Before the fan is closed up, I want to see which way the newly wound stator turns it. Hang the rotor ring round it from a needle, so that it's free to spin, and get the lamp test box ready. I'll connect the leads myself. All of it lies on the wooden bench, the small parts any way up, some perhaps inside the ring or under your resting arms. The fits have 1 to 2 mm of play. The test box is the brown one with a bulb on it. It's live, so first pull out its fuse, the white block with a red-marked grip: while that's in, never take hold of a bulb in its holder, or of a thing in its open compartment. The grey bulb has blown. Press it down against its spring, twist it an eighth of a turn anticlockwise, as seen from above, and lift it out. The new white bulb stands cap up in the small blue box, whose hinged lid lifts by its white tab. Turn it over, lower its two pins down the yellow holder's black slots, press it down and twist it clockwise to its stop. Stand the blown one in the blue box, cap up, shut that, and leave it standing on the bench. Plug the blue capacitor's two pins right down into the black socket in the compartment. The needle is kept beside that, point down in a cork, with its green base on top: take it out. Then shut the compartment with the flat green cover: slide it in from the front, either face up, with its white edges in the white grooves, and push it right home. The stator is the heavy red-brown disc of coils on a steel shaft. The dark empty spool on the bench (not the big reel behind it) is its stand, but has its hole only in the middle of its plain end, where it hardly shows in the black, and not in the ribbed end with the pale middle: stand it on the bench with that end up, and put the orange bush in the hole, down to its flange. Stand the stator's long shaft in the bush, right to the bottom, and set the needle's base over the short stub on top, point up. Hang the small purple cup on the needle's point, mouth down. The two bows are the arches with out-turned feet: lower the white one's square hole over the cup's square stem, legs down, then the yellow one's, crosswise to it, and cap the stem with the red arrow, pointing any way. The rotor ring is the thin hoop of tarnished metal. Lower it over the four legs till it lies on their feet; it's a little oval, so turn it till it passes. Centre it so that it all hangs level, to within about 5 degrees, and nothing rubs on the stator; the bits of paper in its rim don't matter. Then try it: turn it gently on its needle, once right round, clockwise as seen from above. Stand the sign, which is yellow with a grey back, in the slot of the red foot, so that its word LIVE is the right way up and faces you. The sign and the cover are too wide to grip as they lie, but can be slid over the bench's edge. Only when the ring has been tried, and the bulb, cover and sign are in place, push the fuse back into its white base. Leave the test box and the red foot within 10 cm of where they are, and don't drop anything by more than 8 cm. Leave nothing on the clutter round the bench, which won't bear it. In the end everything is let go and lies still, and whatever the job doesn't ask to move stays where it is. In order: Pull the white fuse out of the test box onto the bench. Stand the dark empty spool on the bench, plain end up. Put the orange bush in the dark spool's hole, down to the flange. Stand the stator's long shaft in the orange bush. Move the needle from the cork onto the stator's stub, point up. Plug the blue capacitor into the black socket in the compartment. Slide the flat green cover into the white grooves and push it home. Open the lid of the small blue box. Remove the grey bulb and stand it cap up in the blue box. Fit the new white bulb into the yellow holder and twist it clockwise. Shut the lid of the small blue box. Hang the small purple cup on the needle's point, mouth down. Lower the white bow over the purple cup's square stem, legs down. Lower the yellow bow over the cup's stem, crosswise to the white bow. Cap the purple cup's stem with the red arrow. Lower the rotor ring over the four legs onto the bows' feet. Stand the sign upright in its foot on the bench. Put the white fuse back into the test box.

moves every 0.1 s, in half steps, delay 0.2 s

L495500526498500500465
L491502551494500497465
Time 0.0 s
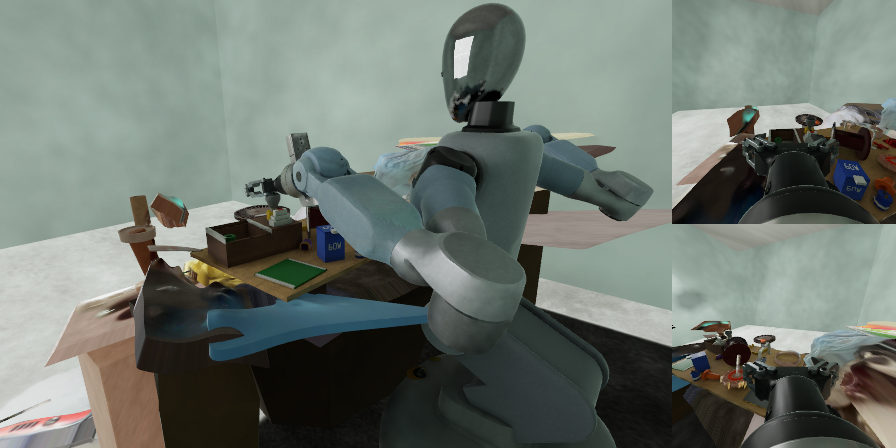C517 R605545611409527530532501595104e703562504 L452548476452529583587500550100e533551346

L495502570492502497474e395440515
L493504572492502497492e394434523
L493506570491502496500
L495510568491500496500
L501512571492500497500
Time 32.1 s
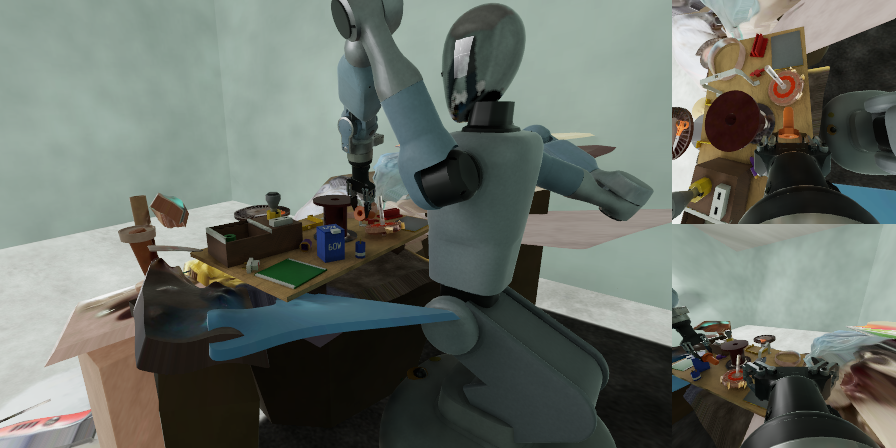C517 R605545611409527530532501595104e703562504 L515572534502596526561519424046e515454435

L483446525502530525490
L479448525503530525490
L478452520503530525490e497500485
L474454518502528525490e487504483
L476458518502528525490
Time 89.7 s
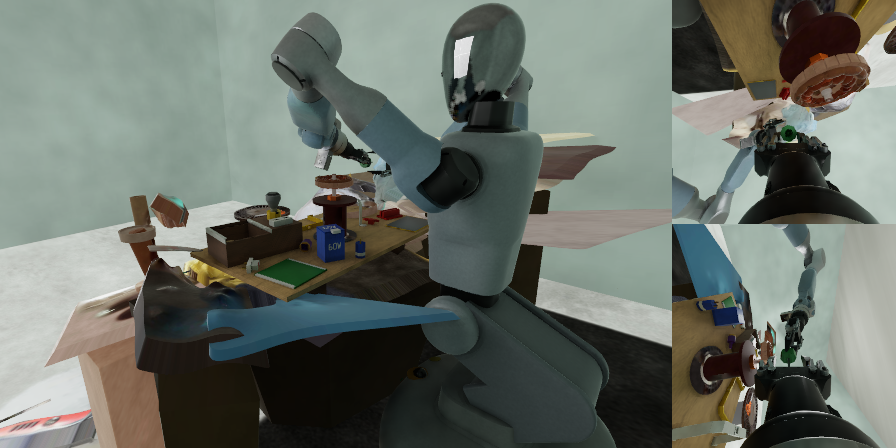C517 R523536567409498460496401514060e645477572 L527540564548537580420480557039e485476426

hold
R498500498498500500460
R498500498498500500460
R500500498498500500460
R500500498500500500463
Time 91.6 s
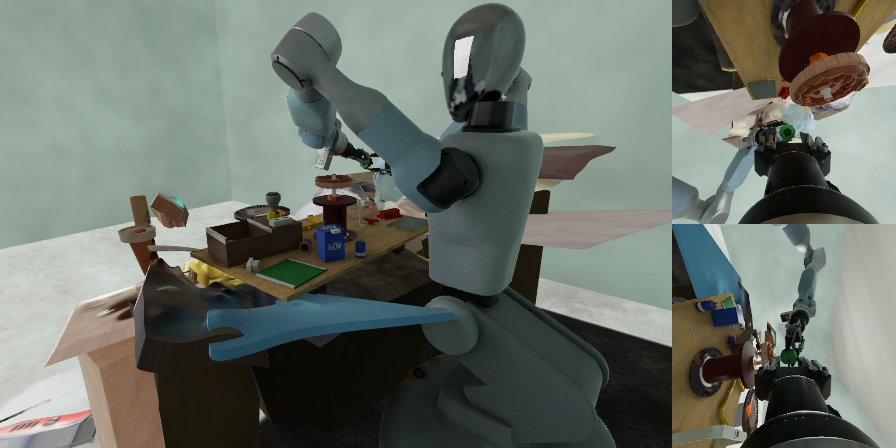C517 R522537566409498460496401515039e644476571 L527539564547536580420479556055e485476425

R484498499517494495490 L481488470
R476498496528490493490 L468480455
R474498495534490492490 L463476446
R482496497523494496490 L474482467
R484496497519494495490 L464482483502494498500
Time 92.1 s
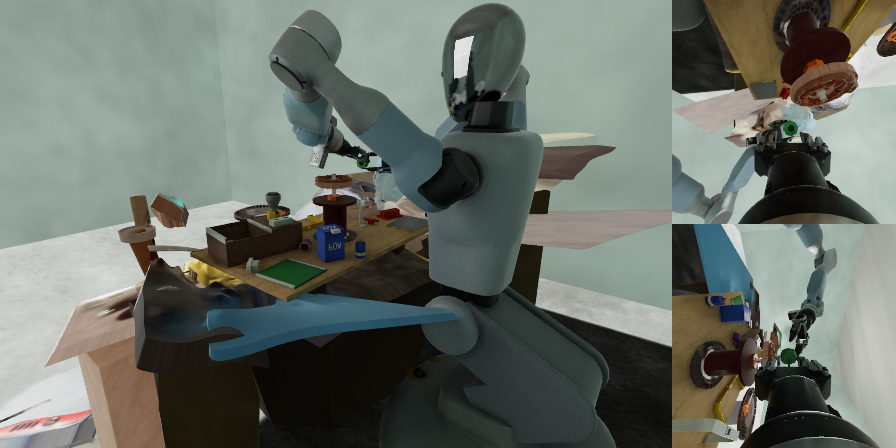C517 R518536564411510455491401495039e640472568 L521535555548536580420479556055e485477416

R483502495526492493490 L448476484505490497500
R485496495523492496490 L448478486505490497500
R489496496521494498490 L447478492507490495500
R489500494523494496490e476472473 L438474497509486494500
R487494492523492494490e474466467 L427470499509484494500
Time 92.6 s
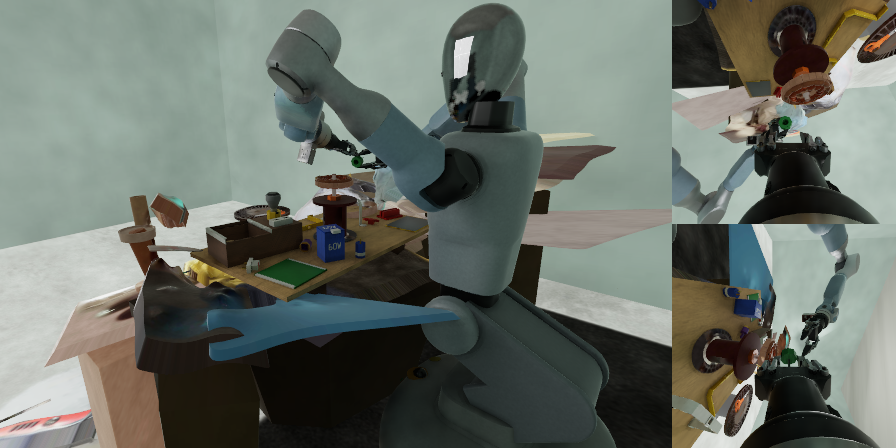C517 R514536562415521453488403478039e636466564 L512530552543531585416480551055e485480408

R493498495515496497490 L455480500507490497500
R492498497515496497490 L453480499507490497500
R494500491520494493490 L441474499509486496500
R490494490523492494490 L427468499509482494500
R493496495517496497490 L453480499505490495500
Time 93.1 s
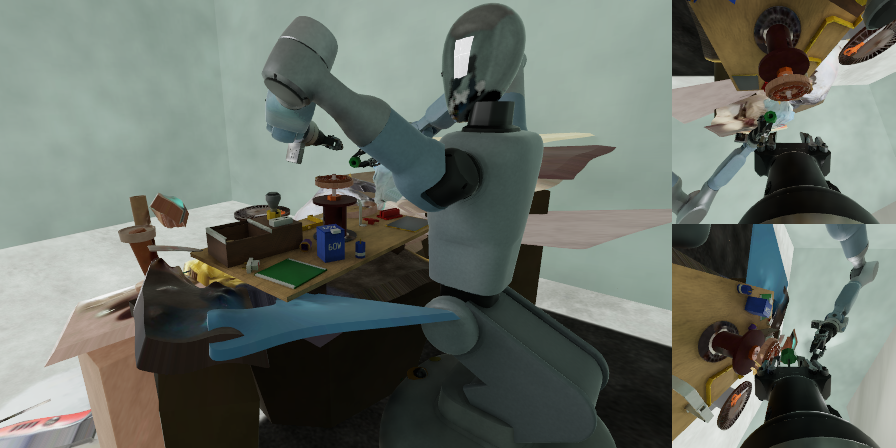C517 R512536559418533453486409460039e632461558 L498524552534523591410480539055e484483403

R493498495517496497490 L453480499507490497500
R493500493519494495490e478476463 L441476499509486496500
R492496488523492494490e474472456 L427472499509484494500
R494498497515496497490 L453484499505490495500
R494498499515496497490 L451484499507488495500
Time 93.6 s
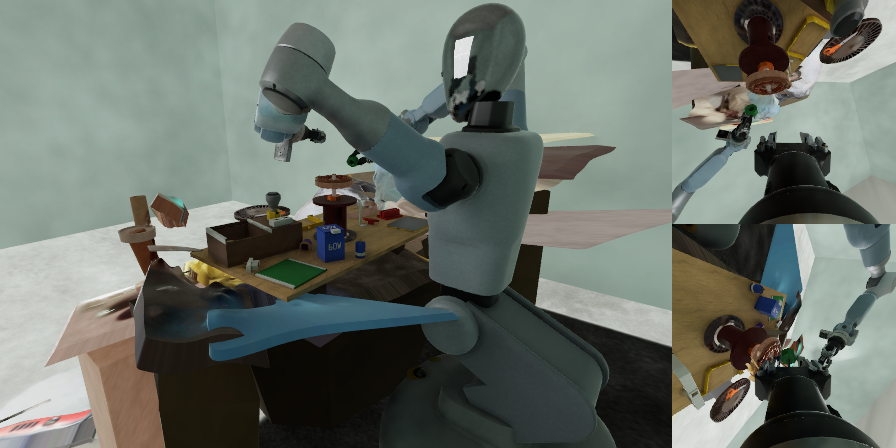C517 R510535556423545455486419443039e628455550 L483516552524514596405482526055e484486399

R492502497520494493490 L442478497509486494500
R489496494524492492490 L427472497509484494500
R492496497515496495490 L451484499505490497500
R492498499515496497490 L453484499505490497500
R490502500520494493490 L441478499507486493500
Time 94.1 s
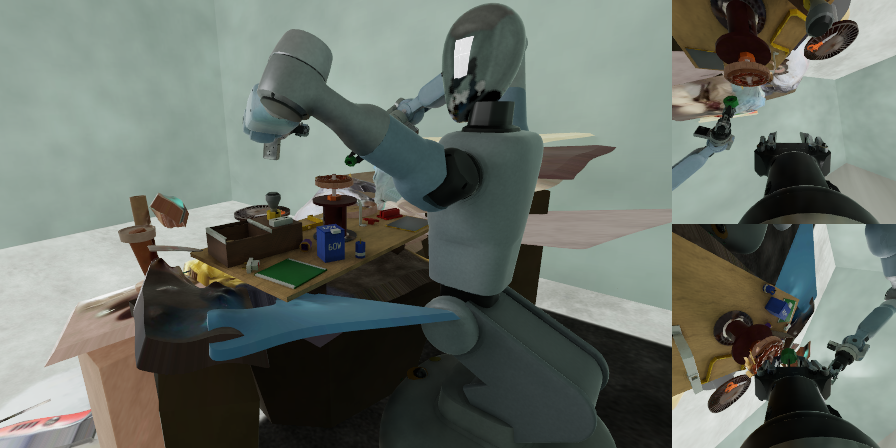C517 R508536554427555459485429431039e624452543 L471511552514507599402484515055e483489397

R486500499524492492490 L427470497509482494500
R490498500515496495490 L454480497507490497500
R487502504520494493490 L458480498507490497500
R482506507528490489490e486494485 L447476500507488495500
R475502505535486488490e484496489 L462484499505492497500
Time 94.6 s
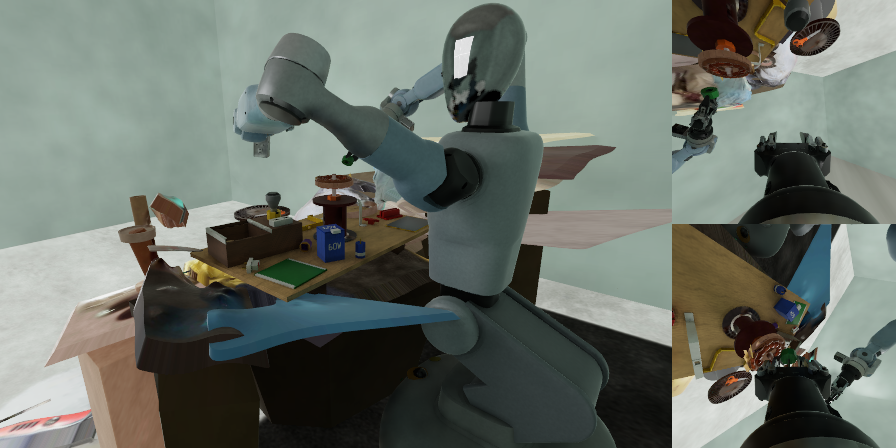C517 R506538553434567466485445418039e620449537 L458505552503500600401488503055e482490396

R472500509534486490490 L486496499
R473504511534486490490
R475508514534488490490e481498492
R477508514536488492490e490500500
R476504510534486494490
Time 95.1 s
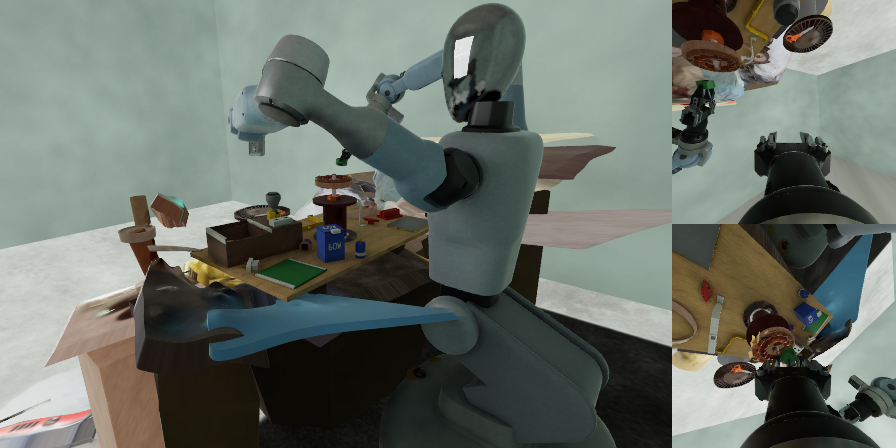C517 R500541556444581483492475404039e615448532 L454504552501499600401489501055e482490397

R478506510534486494490
R479506512534488494490e492500497
R490504508521492498490e509504516
R492506499506496501490
R498514502504500499490
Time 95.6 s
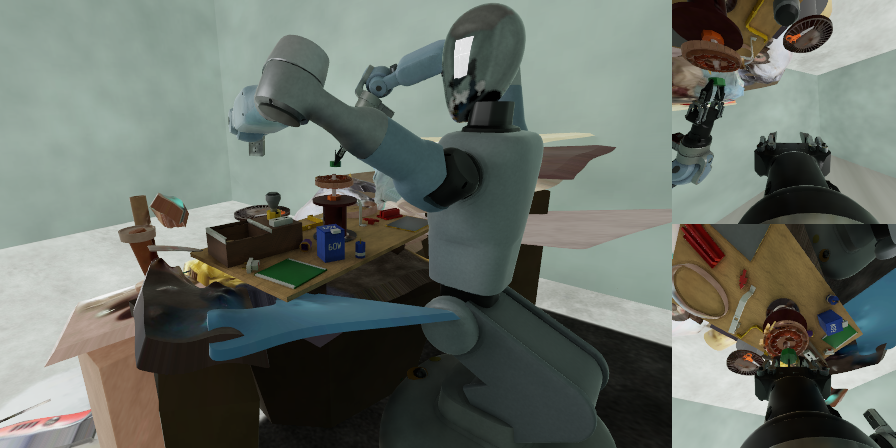C517 R496543558448586499502500400039e613448531 L454504552501499600401489501055e482490397

R500518500e504506521
R500516500504498499490e509508528
R500516500
R498514498502498498490
R500512500
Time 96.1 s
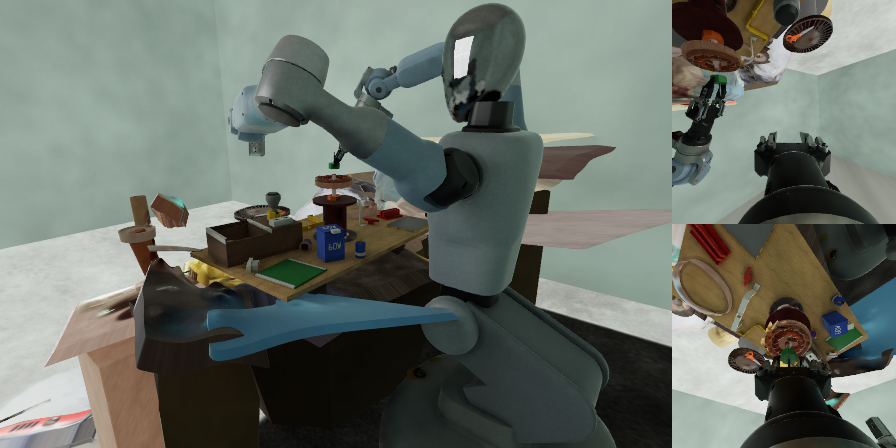C517 R496546558449586501503503400039e614449535 L454504552501499600401489501055e482490397

R500508500
R500506500e504504511
R500506500e504504511
R502504500
R502504500
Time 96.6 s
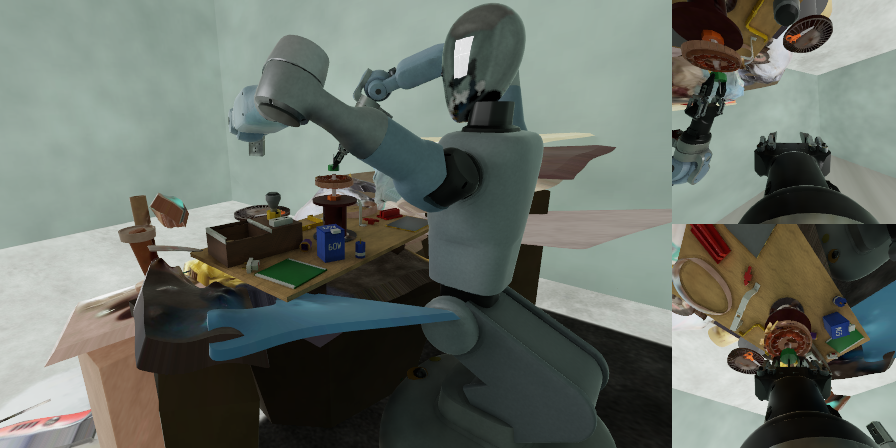C517 R496547558449586502503504400039e614449536 L454504552501499600401489501055e482490397

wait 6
R502504500
R502506500
R502510500
R502510502
R502508502
R502508502e507506516
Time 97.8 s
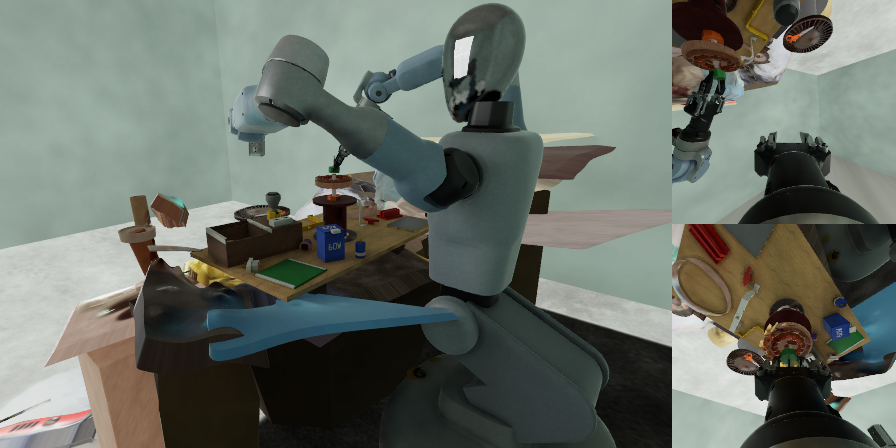C517 R496549558449586501503504400039e614450537 L454504552501499600401489501055e482490397

R500508502e507506518
R500510498
R500510498
R500510498
R500512500
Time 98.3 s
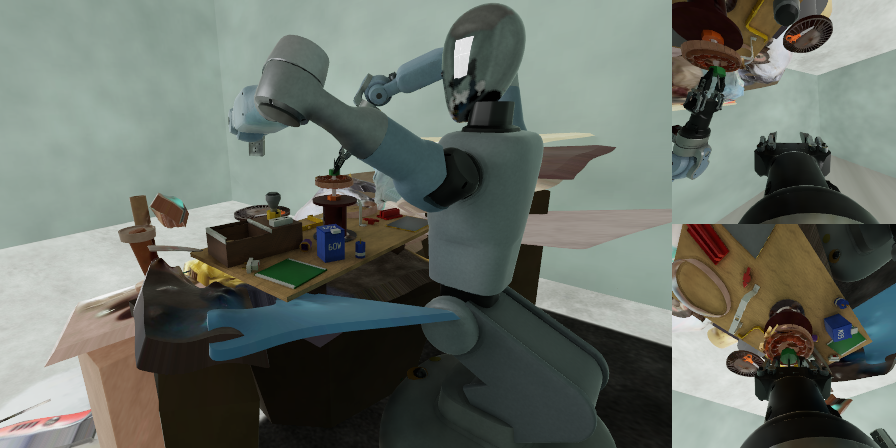C517 R496551558449586502503504400039e614450539 L454504552501499600401489501055e482490397

R500510500
R500510500
R500510500e504504513
R502506500e506504511
R504506499
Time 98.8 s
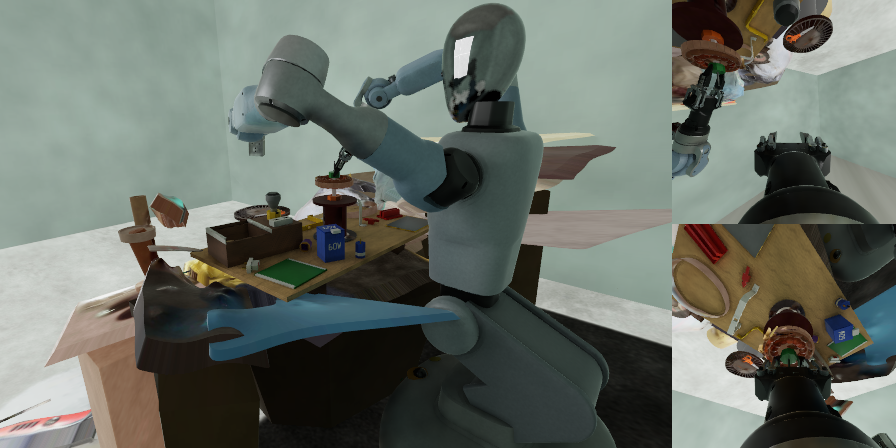C517 R496553558449586502503504400039e614451540 L454504552501499600401489501055e482490397

R504506501
R504506501
R504506499
R502506498
R502506500
R504506501
R504506501500500498525
R502506500500500498525
R502506498500500500522
R500498500502500502507
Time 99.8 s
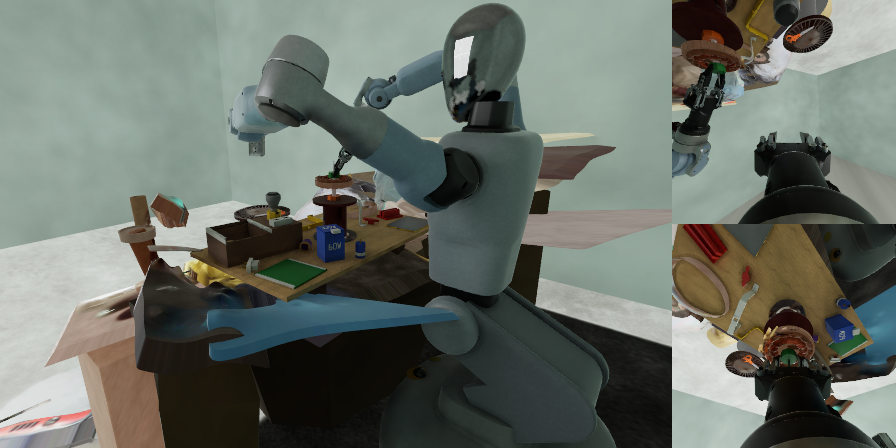C517 R497554558450586502503504400056e614451541 L454504552501499600401489501055e482490397

hold
R498496500
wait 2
R508482501
R518468501
R529452499
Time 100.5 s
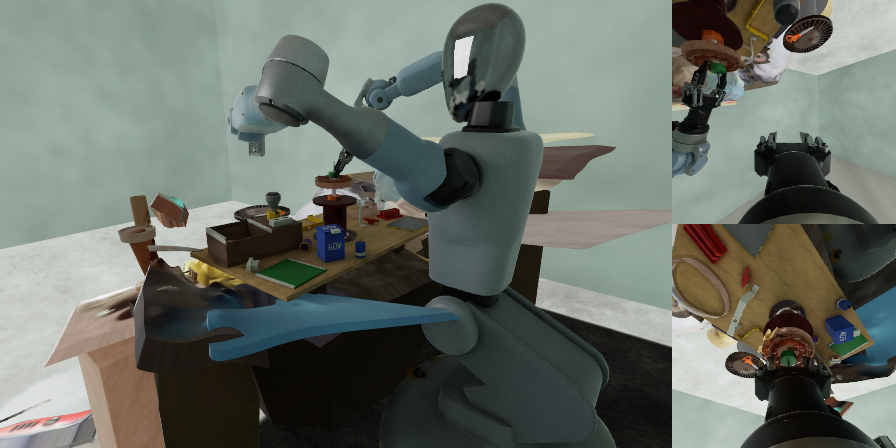C517 R498552558449586502503504400062e618451540 L454504552501499600401489501055e482490397

R535446496
R540466473497492504493
R544494451495484505493
R542510449493484503495e540498483
R535518445495484505500e534498484
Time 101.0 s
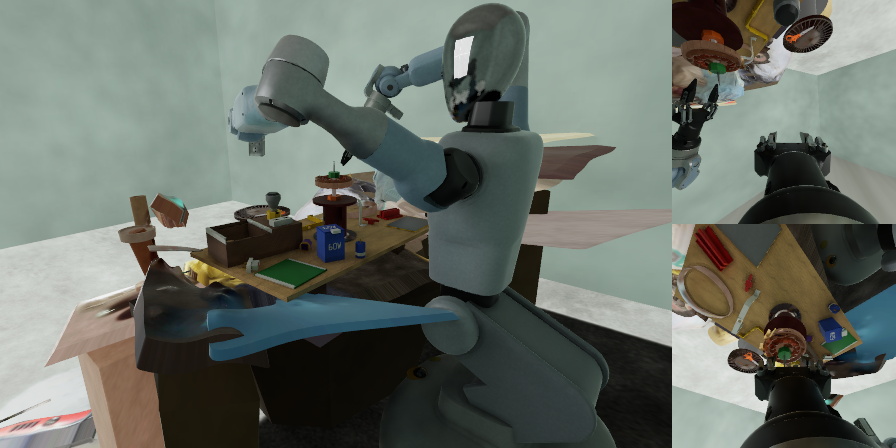C517 R507544552447584496510502400057e628450539 L454504552501499600401489501055e482490397

R535528445496482509500
R536534439492480509500
R531542443492482509500
R525550444494482511500
R524554446496480511500
